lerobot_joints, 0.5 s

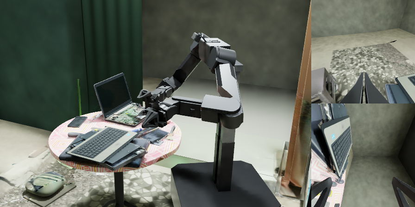R joints -33 15 67 -99 53 11 22, 428 121 174, 70 72 -5, 3 4 100, 99. L joints 14 -61 -25 109 58 73 -13, 434 549 245, 71 68 -18, 69 -72 1, 2. Camera 524 1844 819, -10 -93 -34, -99 11 0
{"right_j1.pos": -33.0, "right_j2.pos": 14.6, "right_j3.pos": 66.6, "right_j4.pos": -99.0, "right_j5.pos": 53.4, "right_j6.pos": 11.3, "right_j7.pos": 21.9, "right_grip.pos": 99, "left_j1.pos": 14.3, "left_j2.pos": -61.3, "left_j3.pos": -25.4, "left_j4.pos": 108.9, "left_j5.pos": 58.2, "left_j6.pos": 72.6, "left_j7.pos": -13.1, "left_grip.pos": 2}

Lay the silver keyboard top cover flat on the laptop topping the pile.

{"done": true}
